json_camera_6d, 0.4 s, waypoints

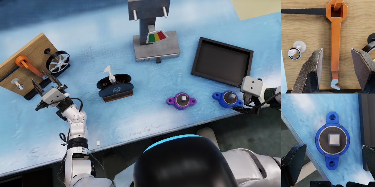R 339 13 684, -47 6 88, 37 -90 25, 80. L -325 -52 634, -67 -74 -5, 72 -67 18, 38. Camera 720, 0 -28 -96
{"right": {"position": [0.339, 0.013, 0.684], "rotation": [-0.805, -0.440, -0.398, 0.366, -0.896, 0.250], "gripper": 0.080}, "left": {"position": [-0.325, -0.052, 0.634], "rotation": [0.165, -0.082, -0.983, 0.724, -0.667, 0.178], "gripper": 0.038}}

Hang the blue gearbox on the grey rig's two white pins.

{"right": {"position": [0.343, 0.014, 0.686], "rotation": [-0.805, -0.441, -0.396, 0.367, -0.896, 0.250], "gripper": 0.081}, "left": {"position": [-0.325, -0.052, 0.633], "rotation": [0.165, -0.083, -0.983, 0.725, -0.666, 0.178], "gripper": 0.038}}
